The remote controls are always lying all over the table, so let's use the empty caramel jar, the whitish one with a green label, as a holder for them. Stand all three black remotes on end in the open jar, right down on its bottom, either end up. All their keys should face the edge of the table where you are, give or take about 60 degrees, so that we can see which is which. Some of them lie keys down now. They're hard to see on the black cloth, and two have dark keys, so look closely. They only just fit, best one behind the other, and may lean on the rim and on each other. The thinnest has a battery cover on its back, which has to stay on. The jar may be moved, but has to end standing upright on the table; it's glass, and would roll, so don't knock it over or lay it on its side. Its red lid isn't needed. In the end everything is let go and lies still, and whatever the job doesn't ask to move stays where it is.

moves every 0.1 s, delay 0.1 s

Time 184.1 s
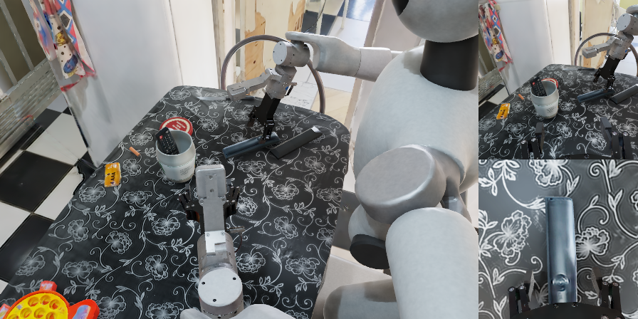C548 R509716471468593484456500590072e610664482 L485652372484523596599499517070e546597263

hold
hold
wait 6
R495512498500500500492
R489524496500500500492
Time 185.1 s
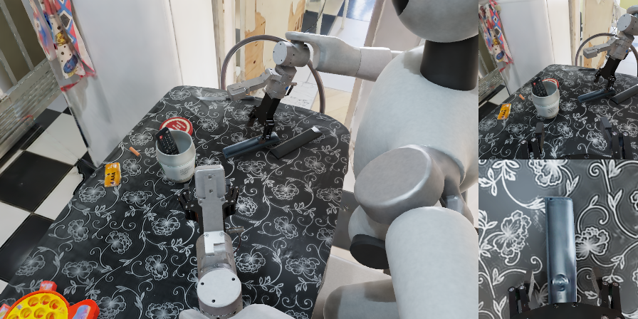C548 R508717471468593484457500590070e609664481 L485653372484523596599499517070e546596263

R490526493499500500494
R491521494
R496512497500500500460
R499504498500500499460
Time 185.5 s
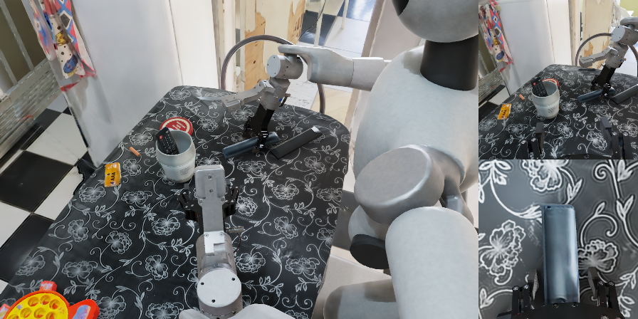C548 R505726469467593484457500590057e607668477 L485652372484523596599500517070e546596263

R500501500500500500460
R500501500500500500461
R500501500500500500461
R500500500500500500461
